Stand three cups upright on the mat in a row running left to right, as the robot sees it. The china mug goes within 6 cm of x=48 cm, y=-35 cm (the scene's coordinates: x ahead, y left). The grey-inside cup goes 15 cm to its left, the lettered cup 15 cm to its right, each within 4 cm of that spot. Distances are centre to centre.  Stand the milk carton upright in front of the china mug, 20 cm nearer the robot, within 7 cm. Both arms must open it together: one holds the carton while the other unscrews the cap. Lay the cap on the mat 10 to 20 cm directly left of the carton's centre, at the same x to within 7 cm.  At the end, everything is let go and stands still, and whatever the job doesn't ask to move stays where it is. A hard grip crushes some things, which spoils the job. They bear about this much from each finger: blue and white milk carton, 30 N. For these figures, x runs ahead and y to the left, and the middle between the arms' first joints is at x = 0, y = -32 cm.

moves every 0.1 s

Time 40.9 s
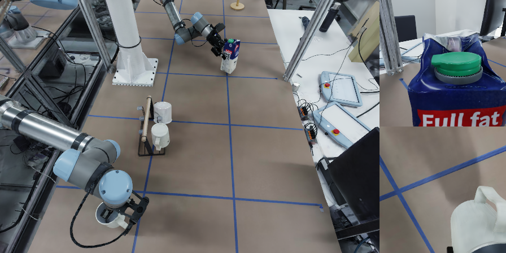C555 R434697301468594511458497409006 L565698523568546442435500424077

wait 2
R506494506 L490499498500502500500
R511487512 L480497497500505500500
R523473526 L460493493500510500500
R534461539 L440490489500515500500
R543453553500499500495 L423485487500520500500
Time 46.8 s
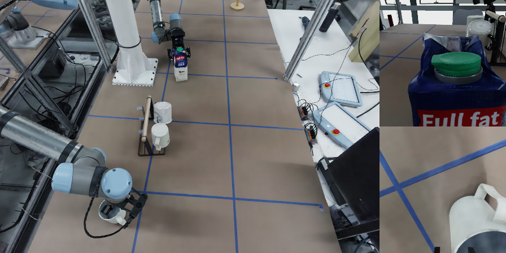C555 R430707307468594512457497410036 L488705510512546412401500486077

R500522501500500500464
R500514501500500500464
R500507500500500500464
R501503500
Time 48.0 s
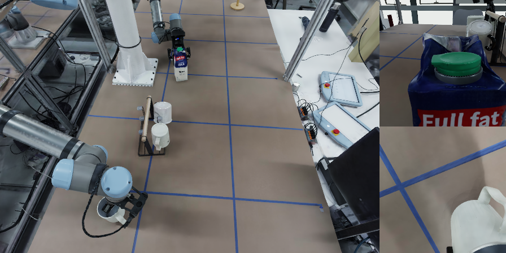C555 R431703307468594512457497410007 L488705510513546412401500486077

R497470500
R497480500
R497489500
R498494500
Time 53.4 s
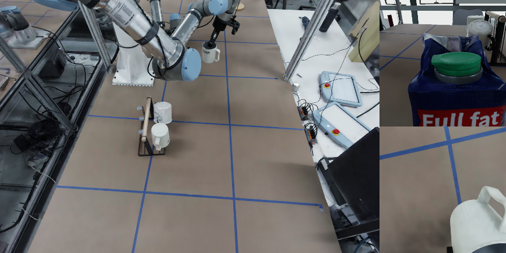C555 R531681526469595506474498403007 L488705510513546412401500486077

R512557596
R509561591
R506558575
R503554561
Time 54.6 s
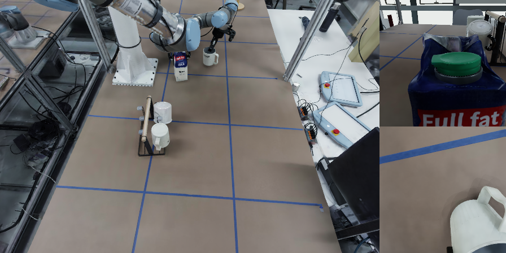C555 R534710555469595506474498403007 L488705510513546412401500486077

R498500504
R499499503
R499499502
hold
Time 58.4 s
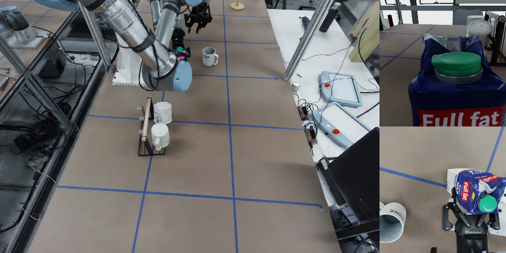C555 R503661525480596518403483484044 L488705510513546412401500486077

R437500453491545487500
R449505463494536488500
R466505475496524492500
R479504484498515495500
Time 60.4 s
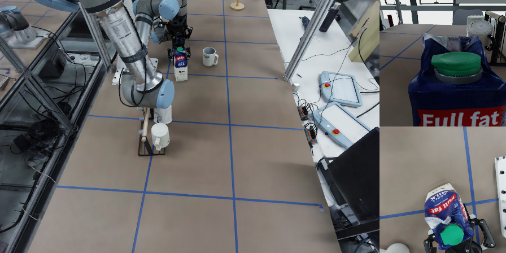C555 R487670514498599515402495521044 L488705510512546412401500486077

R498537503
R499531503
R499522503
R500516502
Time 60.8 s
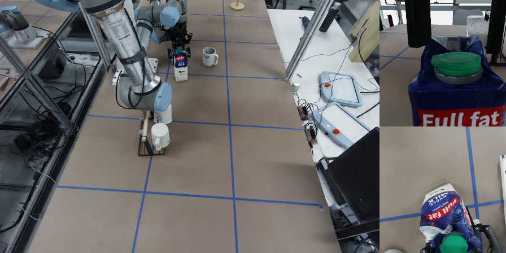C555 R487678515498599515402495521044 L488705510513546412401500486077

R500510501
R500506501
R500503500500500500460
R500502500500500500460
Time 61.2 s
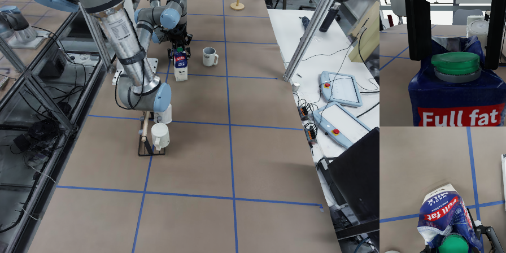C555 R487680515498599515402495521044 L488705510513546412401500486077

R500501500500500500460
hold
R500501500500500500468
R500501500500500500468
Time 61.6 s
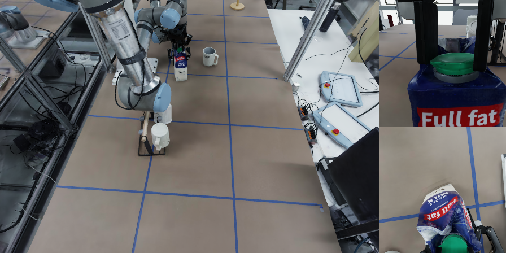C555 R487680515498599515402495521032 L488705510513546412401500486077

R500500500500500500468
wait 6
R500500500500496499490
R500500501501491498490
R499500501501481497490
R499499501501472496490
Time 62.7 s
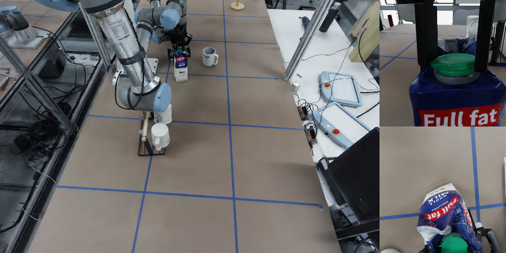C555 R487680515498599515401496514032 L488705510513546412401500486077

R498499501501462494490
R498499501501455493490
R498499501501454493490
R498499501501455493490
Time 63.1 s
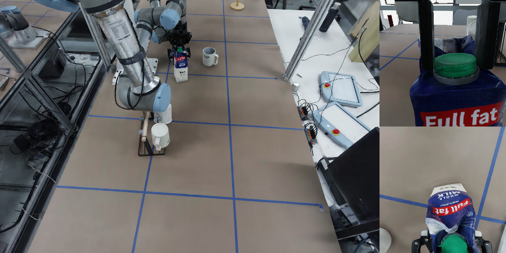C555 R486680515498599515402501480032 L488705510512546412401500486077

R499499501501463494490
R499499501501470495490
R499499501501480497514
R499499501500488498512
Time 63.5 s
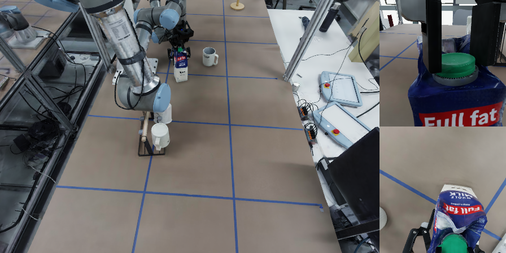C555 R486680515498599515411505455032 L488705510512546412401500486077

R500500500500493499512
R500500500500497499512
R500500500500498500508
hold
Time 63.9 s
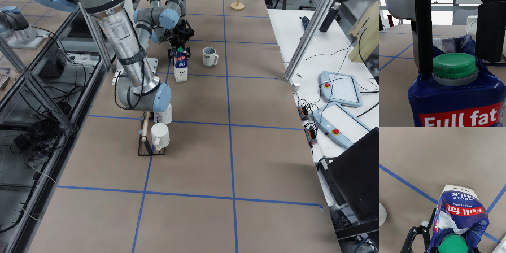C555 R486680515498599515413506452044 L488705510512546412401500486077

hold
hold
hold
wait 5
R500500500500507500500
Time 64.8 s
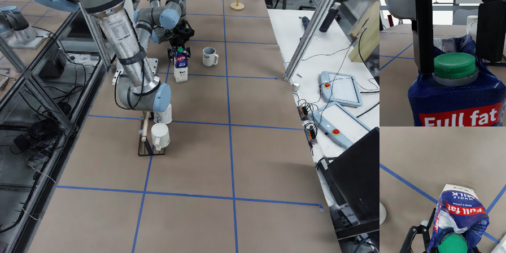C555 R486680515498599515413505451044 L488705510513546412401500486077

R500500500500513501500
R500500500500527504500
R500500500500539506500
R500500500499547507500
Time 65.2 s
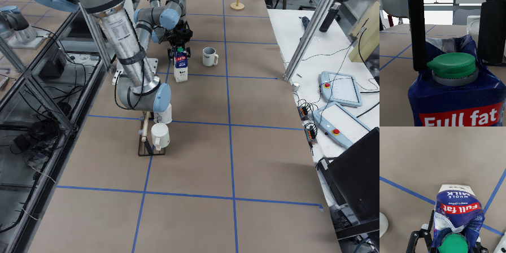C555 R486680515498599515405503469044 L488705510513546412401500486077

R500500499499552508500
R500500499499546507500
R500500499499539506500
R500500499500527504460
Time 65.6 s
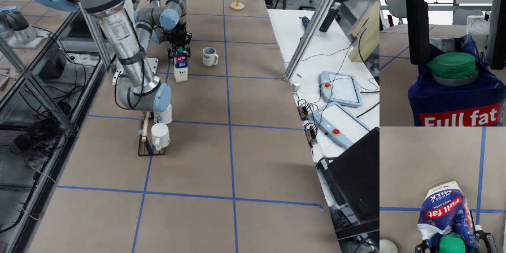C555 R487680515498599515400497507044 L488705510513546412401500486077

R500500499500516503460
R500500500500509502460
R500500499500504501490
R499501499500502500469
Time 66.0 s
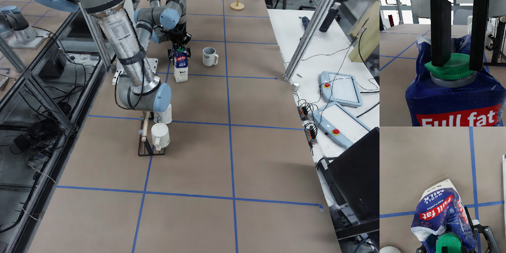C555 R486679516498599516402495517014 L488705510513546412401501486077

R499499497499501500481
R499499497499501500490 L498500499
R498498498
R499499498
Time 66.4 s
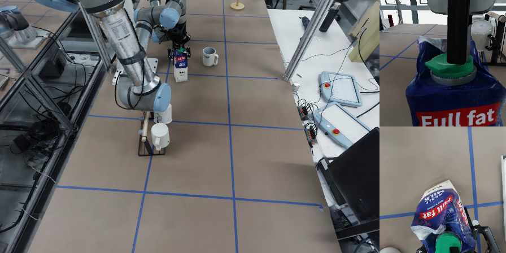C555 R486679515498599515402495518000 L488705510513546412401500486077

hold
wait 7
R499501500500495499500
R499501500500490498500
R498501500500479497500
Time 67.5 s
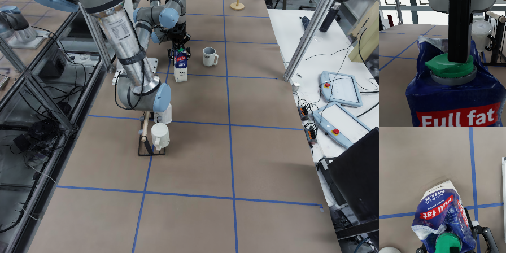C555 R486679515498599515401496515000 L488705510512546412401500486077

R498500500500470495500
R498500500501460494500
R498500500501453493500
R498500500501452493500
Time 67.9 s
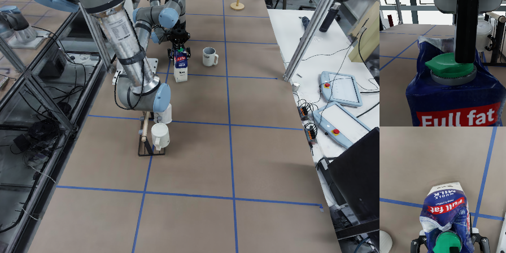C555 R485679515498599515401500485000 L488705510512546412401500486077

R498500500501453493500
R499500500501461494500
R499500500501468495500
R499500500500479496500
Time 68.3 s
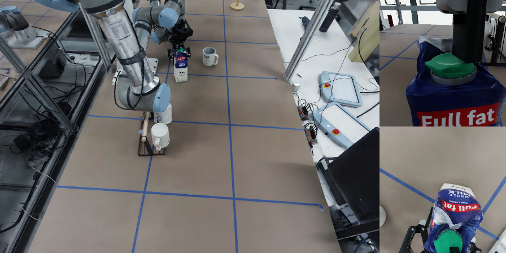C555 R485679515498599515412505453000 L488705510512546412401500486077

R500500500500487498500
R500495500500493499500
R500491499500497500500
R500483498
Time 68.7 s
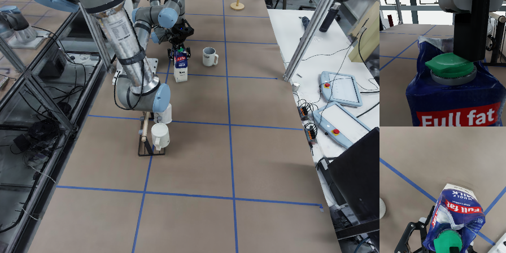C555 R485678514498599515416506446000 L488705510512546412401500486077

R501476498
R502474497
R502474497
R502480498
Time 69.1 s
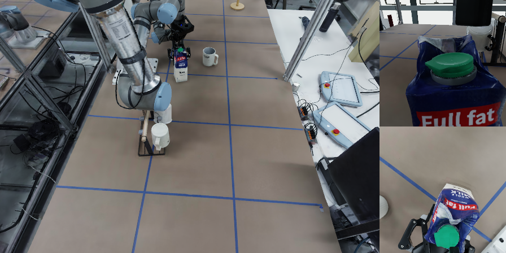C555 R485674514498599515416506445000 L488705510512546412401500486077

R502486499
R502491500
R502494501
R502497501
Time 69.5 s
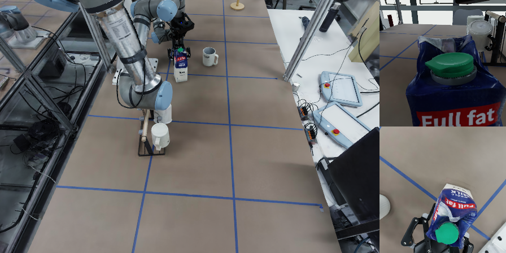C555 R485670513498599515416506445000 L488705510512546412401500486077

R501498501
hold
hold
hold
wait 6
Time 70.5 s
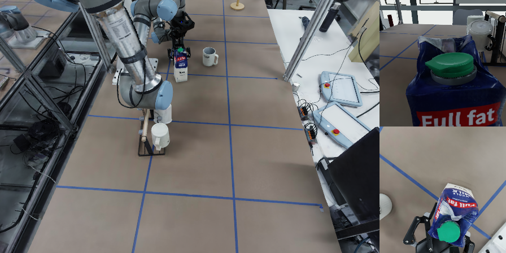C555 R485669514498599515416507445000 L488705510512546412401500486077

R500503499500506501540 L500498500
R501504499500511503540 L500496500
R504506499500524506540 L500496500
R506508499500534509539 L500496500
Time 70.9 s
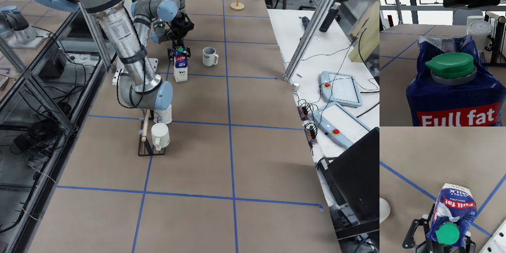C555 R485671514497599515412505453021 L488705510512546412401500486077

R508509499501542511526 L500498500
R509510499501546512512
R508508499501541511500
R507507499500534509500
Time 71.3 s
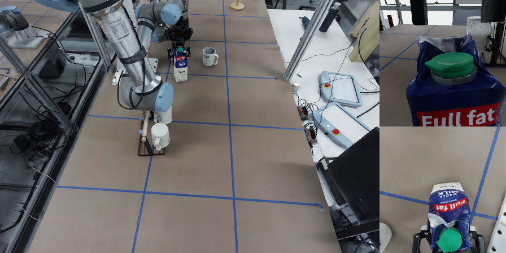C555 R487673514494598518401496486040 L488704510512546412401500486077

R505504499500523506500
R504502499500515504500
R503501499500508502500
R502500499500504501500
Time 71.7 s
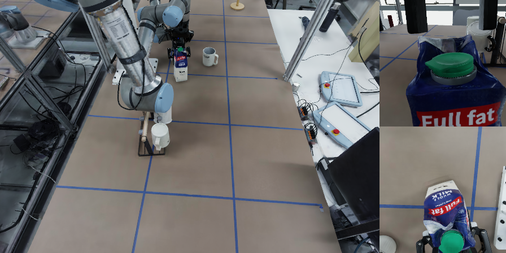C555 R488674513492598518400492502040 L488704510513546412401500486077

hold
hold
hold
hold
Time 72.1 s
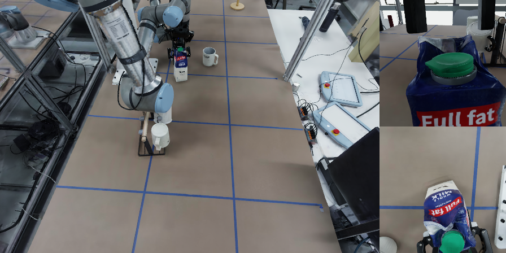C555 R488674513492598518400492503040 L488704510513546412401500486077

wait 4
R499506502
R499512504
R499515505
R498516505501500501500
R498514504
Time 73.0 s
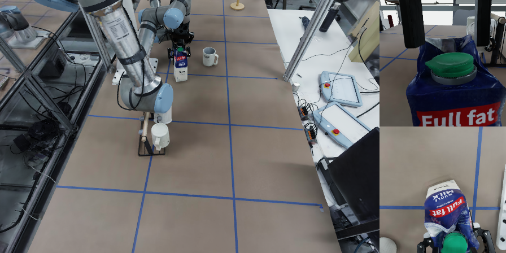C555 R488677514492598519400492503040 L488704510513546412401500486077

R498511503
R497508502
R497505502
R498503501
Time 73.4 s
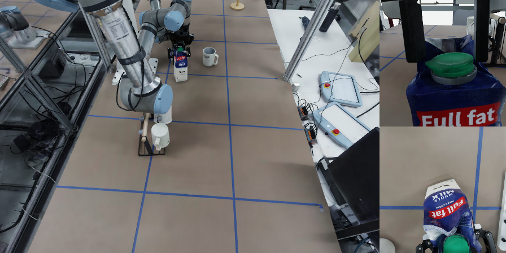C555 R488678514492598519400491503040 L488704510513546412401500486077

R498502501
R498501501
R498501501
R498501501
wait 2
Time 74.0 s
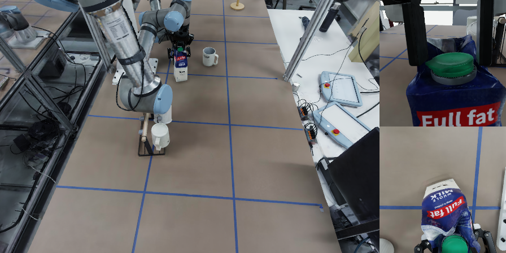C555 R488679515492598519400491503040 L488704510513546412401500486077

hold
hold
hold
R501500499500500500460
R502500499500500500460
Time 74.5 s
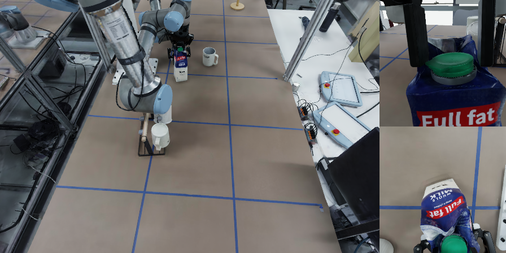C555 R487679515491598519400491503040 L488704510513546412401500486077

R502500499500500500460
hold
R501499499500495498467
R501499499501490497467
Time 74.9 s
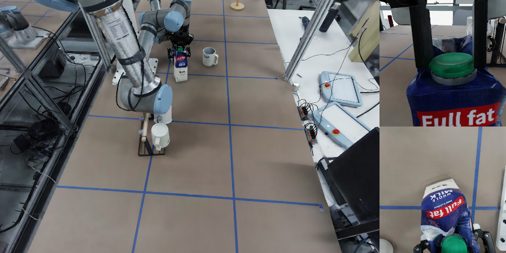C555 R487679515491598519400491502033 L488704510513546412401500486077

R500499499501479495468
R499499500502470494490
R498499500503462492490
R497499500504456491490
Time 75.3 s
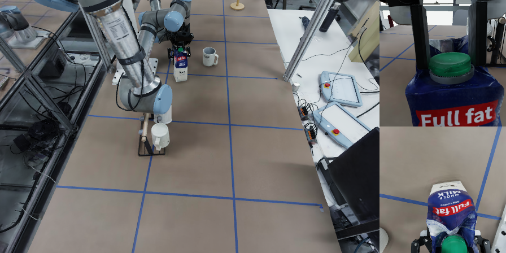C555 R487679514492598519402496480033 L488704510513546412401500486077

R497499501504455491490
R497499500504455491490
R498499500503462493490
R498499500503469494490
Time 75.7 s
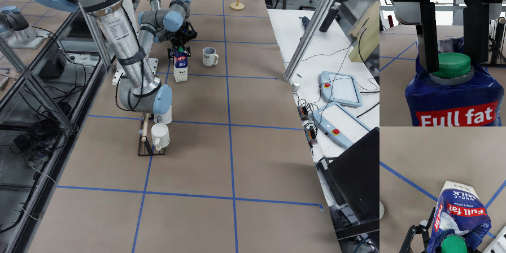C555 R487679514492598519415503447033 L488704510513546412401500486077

R499499500502479496490
R499499500501487497490
R499499501501493498490
R499499501500497499490
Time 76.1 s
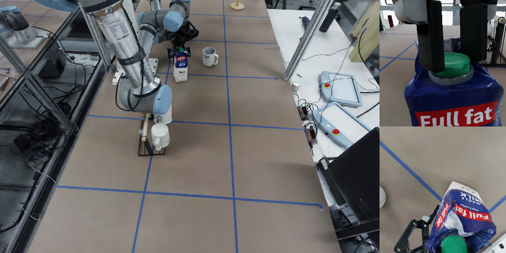C555 R487679514492598519424506436033 L488704510513546412401500486077

hold
hold
hold
hold
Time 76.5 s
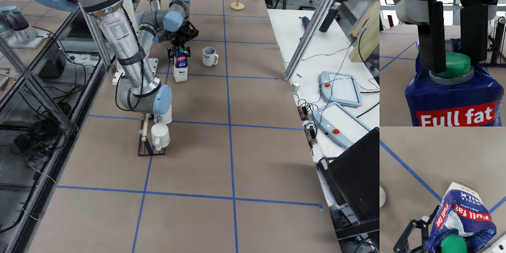C555 R487679514492598519424506435033 L488704510513546412401500486077

R499499501
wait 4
R501496499
R501491498
R502484497
R503478495
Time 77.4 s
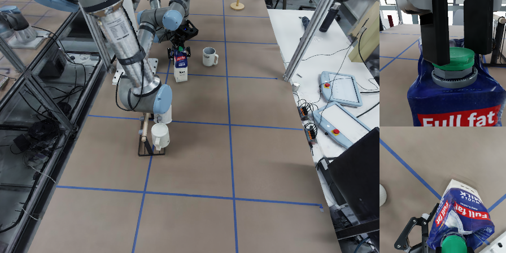C555 R486677514492598519424506435033 L488704510513546412401500486077

R504475494
R504475494
R503481495
R502487497
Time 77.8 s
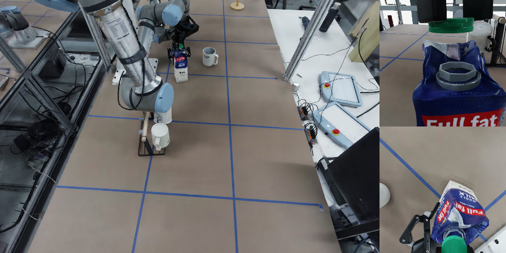C555 R487672513492598519424506435033 L488704510513546412401500486077

R502493498
R502496499
R502498499
R501499499
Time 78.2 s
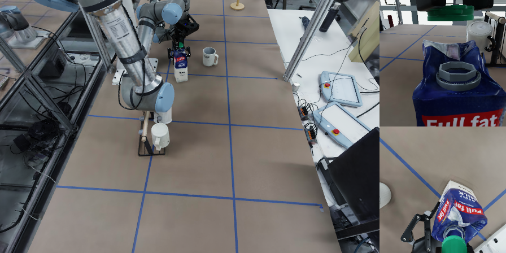C555 R487670513492598519424506435033 L488704510513546412401500486077

hold
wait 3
L500500500500500500511
L500500500500500500511
L500500500500500500511
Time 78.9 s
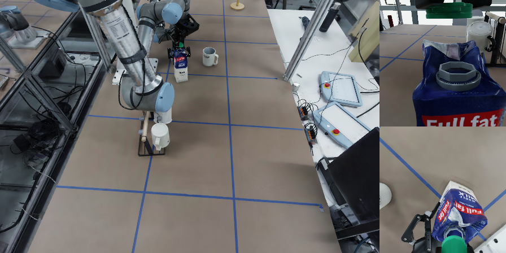C555 R487670513492598519424506435033 L488704510513546412401500486080

L500500500500500500511
L500500500500500500505
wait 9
L498497511
L496493522
